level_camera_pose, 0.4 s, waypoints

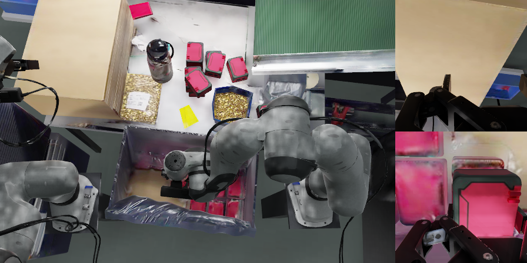R -58 1341 208, 0 100 -1, -99 0 11, 71. L -542 891 492, -1 88 48, -100 1 -3, 88. Camera 1292, 1 96 30, 100 -1 0
R486835302500600499401500511071 L365723373499588548400501497088

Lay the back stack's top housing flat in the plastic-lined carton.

R485835302500600500401500511031
